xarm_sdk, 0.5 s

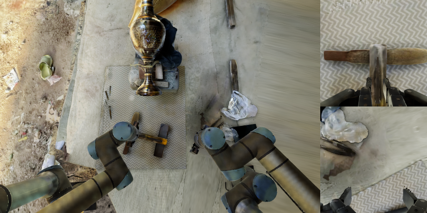R 253 -200 192, -2 -2 -100, -82 58 0, 87. L 313 123 119, -1 -3 -100, 93 -37 0, 22. Camera 268 -10 1104, 19 -2 -98, -10 -99 0
right.set_servo_cartesian([253.1, -200.2, 192.2, 179.8, -1.3, -125.3])
right.set_gripper_position(846)
left.set_servo_cartesian([313.3, 122.6, 119.1, -179.9, 1.8, 68.5])
left.set_gripper_position(216)

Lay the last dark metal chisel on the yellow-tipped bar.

right.set_servo_cartesian([253.1, -200.1, 192.3, 179.8, -1.3, -125.3])
left.set_servo_cartesian([322.1, 215.7, 196.0, -180.2, 1.8, 68.5])
left.set_gripper_position(761)
